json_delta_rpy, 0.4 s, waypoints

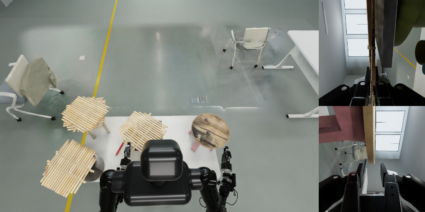R 240 -527 251, 97 -25 -5, 5 -1 100, 31. L 285 206 263, 100 -10 0, 0 0 -100, 7. Camera -95 5 1431, 52 -3 -85, -2 -100 2

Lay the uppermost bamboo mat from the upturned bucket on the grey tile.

{"right": {"position": {"x": 0.0, "y": 0.0, "z": 0.1}}, "left": {"position": {"x": 9.9, "y": 7.6, "z": 25.6}, "rotation": {"roll": 0.2, "pitch": -0.1, "yaw": -7.9}, "grip": 0.00}}
